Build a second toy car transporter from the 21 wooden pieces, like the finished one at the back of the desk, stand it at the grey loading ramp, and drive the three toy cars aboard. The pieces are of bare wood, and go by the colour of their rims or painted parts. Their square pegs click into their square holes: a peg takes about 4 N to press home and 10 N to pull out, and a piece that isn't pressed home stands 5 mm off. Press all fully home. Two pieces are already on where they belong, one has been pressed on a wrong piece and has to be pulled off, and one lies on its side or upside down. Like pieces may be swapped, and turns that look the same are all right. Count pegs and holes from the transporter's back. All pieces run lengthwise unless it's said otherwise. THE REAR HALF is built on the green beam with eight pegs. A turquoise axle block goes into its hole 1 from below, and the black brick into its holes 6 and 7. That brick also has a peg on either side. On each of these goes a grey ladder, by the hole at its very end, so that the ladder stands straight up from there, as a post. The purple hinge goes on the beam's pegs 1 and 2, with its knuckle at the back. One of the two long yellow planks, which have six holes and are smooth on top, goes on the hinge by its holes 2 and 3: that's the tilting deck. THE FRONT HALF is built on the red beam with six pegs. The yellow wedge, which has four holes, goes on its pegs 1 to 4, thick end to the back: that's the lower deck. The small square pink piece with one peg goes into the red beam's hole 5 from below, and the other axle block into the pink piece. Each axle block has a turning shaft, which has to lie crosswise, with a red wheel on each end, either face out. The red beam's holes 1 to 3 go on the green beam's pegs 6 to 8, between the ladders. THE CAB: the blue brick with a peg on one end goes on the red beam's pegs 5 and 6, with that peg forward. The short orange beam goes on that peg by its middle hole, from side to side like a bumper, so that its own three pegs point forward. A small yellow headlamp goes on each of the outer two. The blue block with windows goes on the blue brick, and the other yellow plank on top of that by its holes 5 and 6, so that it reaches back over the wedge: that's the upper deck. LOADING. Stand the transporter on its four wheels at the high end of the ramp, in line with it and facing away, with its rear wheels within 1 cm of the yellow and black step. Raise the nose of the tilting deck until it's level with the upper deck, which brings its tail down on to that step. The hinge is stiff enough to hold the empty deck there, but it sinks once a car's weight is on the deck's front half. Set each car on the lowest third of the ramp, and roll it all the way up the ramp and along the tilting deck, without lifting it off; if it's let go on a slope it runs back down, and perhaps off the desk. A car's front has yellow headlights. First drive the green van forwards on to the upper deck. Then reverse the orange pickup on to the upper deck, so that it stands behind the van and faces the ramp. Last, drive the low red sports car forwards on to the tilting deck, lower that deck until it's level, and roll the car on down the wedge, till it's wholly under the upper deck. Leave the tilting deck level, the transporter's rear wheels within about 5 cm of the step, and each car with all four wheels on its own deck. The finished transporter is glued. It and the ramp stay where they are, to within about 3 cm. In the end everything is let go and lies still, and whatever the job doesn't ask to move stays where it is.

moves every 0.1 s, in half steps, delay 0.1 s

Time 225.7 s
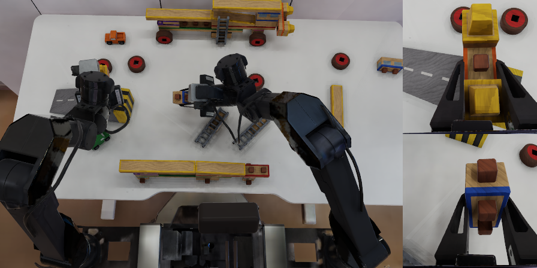C571 R481717347412546513498471596031 L434710353486564575599501517031

R423516477475484523490 L554492454
R429524471475482521490 L554498454504504500490
R437522471477482519490 L548500458506502500490
R459514478485488511490 L533500473
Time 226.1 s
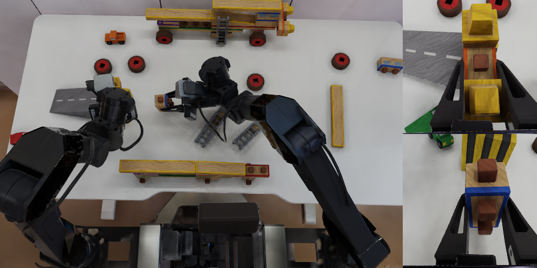C571 R468721344406533496492489599031 L442711344486563576598502517031

R471516481490490508490 L527504483
R475514481492490508490 L523502487
R475514483494492508490 L525506487
R479516483492492506490 L521506489
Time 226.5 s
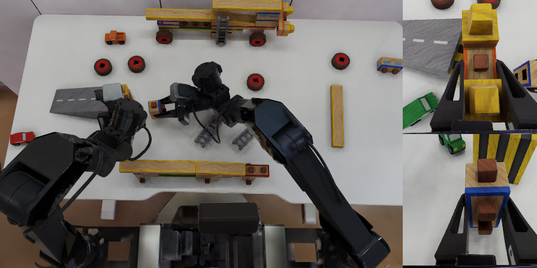C571 R464726342405527488487498599031 L447712340486562577599501517031

R483508485496494504490 L514504493
R486502491 L514504497
R490500492 L514506501
R490500494 L514508503
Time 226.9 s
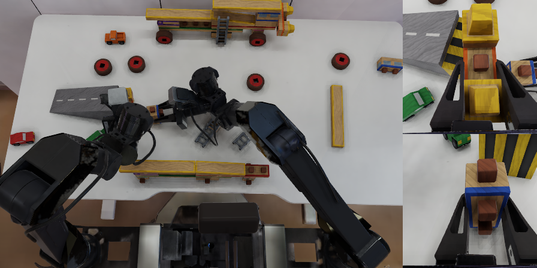C571 R462731340405526485485501599031 L450713338486562577599501517031

R492502494 L514508503
R492506492 L514508503
R492502494 L514506503
R492500492 L508502502
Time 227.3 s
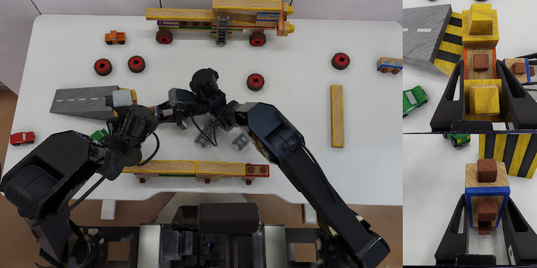C571 R462732340404525485485500599031 L452715338486562577599502517031

R492500492 L506498502
R492498492 L504494502
R494500492 L504496502
R494500490 L502496502
R494498492 L502496502
R494498492 L502496502
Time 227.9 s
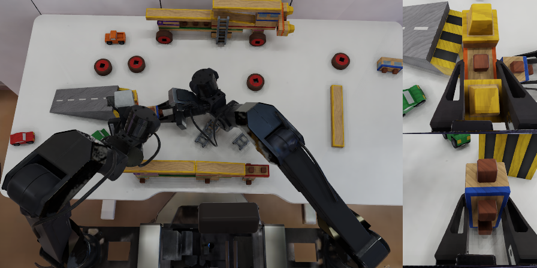C571 R462732340404525485484499599031 L452716338486562577599502517031

R494498494
R496498496
hold
hold
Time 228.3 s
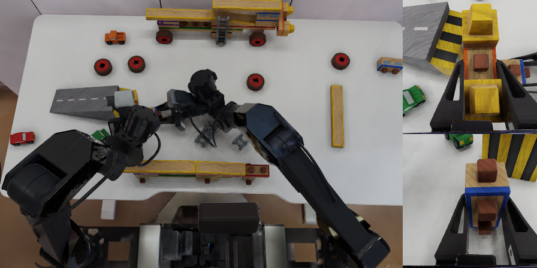C571 R461732339404525484484500599031 L452716338486562577599502517031

hold
L524502505
L542506508502502502490
L540508506
L532512501
L528508503
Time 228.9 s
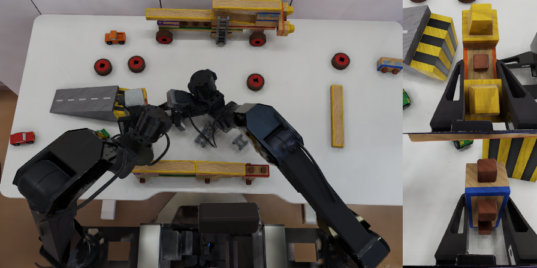C571 R461732339404525484484500599031 L458716340487561578599501516031

L528508503
L518506503
L508508500
L500508500
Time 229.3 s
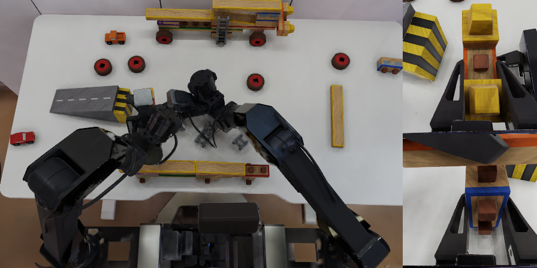C571 R461732339404525484484500599031 L463717340487561578599501516031

L498512498
L498512498
L496514498
L496516498
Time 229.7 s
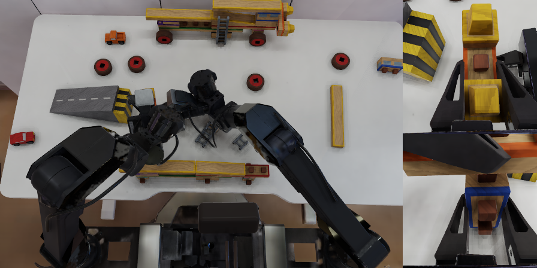C571 R461732339404525484484500599031 L463718341487560579599501516031

L496518498
L496520498
L496514498
L496510496
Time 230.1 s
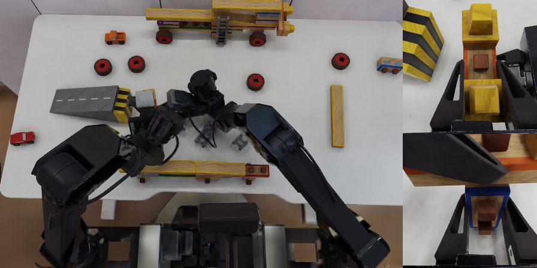C571 R461732339404525484484500599031 L463719341487560579599500516031

L494510496
L494510496
L494510496
L496510496
